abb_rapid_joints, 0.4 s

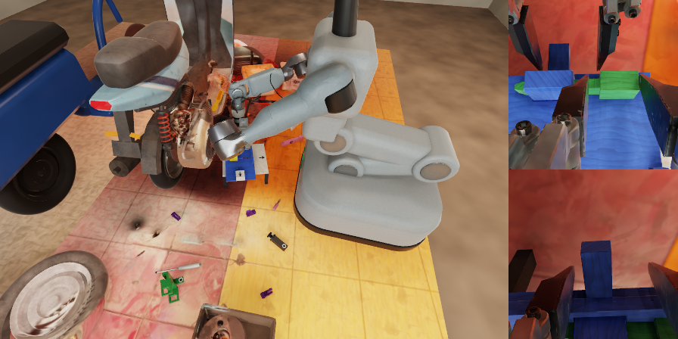R joints -37 58 -16 76 148 5 73, 416 -159 95, -7 24 -97, -94 -33 -1, 51. L joints 0 -68 91 -87 -69 7 -8, 372 -134 139, 19 -67 -72, -95 -31 3, 33. Camera 63 880 1126, 16 -63 -76, -97 -25 0
T_ROB_R: MoveAbsJ [-36.6,57.9,-16.0,75.9,147.8,5.4,73.0], vmax, fine, tool0;
T_ROB_R: g_MoveTo 50.6;
T_ROB_L: MoveAbsJ [-0.1,-67.8,91.3,-87.0,-68.5,6.6,-7.6], vmax, fine, tool0;
T_ROB_L: g_MoveTo 33.1;

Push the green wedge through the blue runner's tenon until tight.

T_ROB_R: g_MoveTo 51.0;
T_ROB_L: MoveAbsJ [0.2,-67.6,91.1,-87.7,-68.6,6.6,-9.6], vmax, fine, tool0;
T_ROB_L: g_MoveTo 29.8;
